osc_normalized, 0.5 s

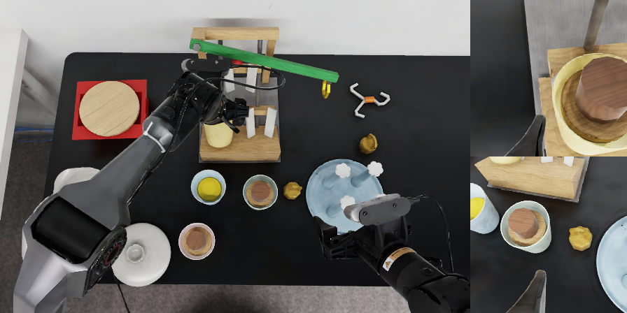R 224 -196 229, 58 28 -77, 26 -95 -15, 88. L 453 27 153, 27 -11 -96, -11 -99 8, 85. Camera 149 -6 859, 28 -1 -96, -2 -100 0

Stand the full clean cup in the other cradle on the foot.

[-0.089, 0.395, -0.240, 0.036, -0.048, 0.279, -0.85, -0.211, 0.249, 0.257, -0.004, -0.005, 0.015, -0.71]
